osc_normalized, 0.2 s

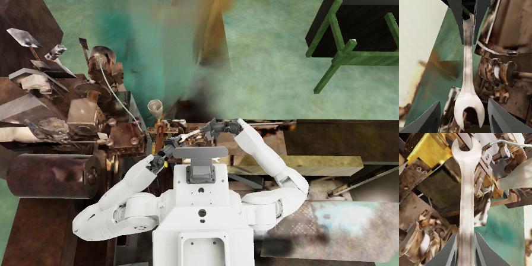R 488 -7 214, 13 85 -51, 64 32 70, 19. L 405 103 249, 74 -54 -41, -63 -32 -71, 48. Camera -135 2 1397, 46 0 -89, 0 -100 0

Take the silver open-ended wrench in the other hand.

[-0.001, 0.003, -0.001, 0.000, 0.000, 0.000, 1.00, 0.052, -0.054, -0.028, 0.005, -0.001, -0.005, -0.10]
